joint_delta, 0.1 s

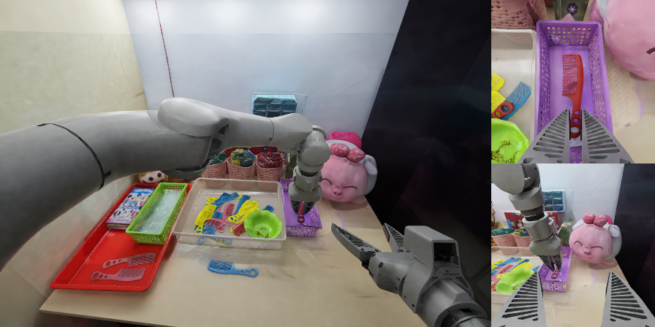R joints -143 5 8 -167 4 -24 8, 216 -256 205, 94 1 -35, 1 -100 0, 119. L joints -16 -12 109 -46 -162 30 56, 417 -175 57, 25 -11 -96, -11 -99 8, 19. Base. Camera -116 24 608, 84 1 -54, 1 -100 0

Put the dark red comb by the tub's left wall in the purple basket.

L515491508519510502487495 B500500500
